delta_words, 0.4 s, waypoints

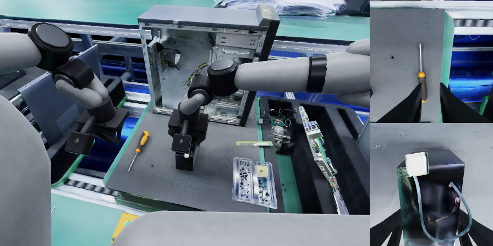R 12 431 360, 1 100 -1, -98 1 21, 58. L -191 377 319, 1 100 0, -98 1 22, 20. Base. Camera 507, 0 70 71, 100 0 0

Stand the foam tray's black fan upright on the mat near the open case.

R away 1 ccw 1 open 14 L right 0 tipright 1 open 1 B500500500
